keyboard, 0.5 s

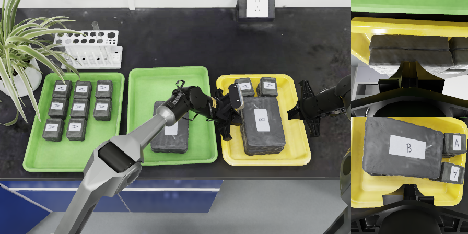R 354 800 440, -31 93 22, -9 -26 96, 0. L 184 810 427, 72 69 6, -8 0 100, 0. Camera 896, -1 88 48, 100 1 0

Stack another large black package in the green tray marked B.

R> r1 e1 L> r1
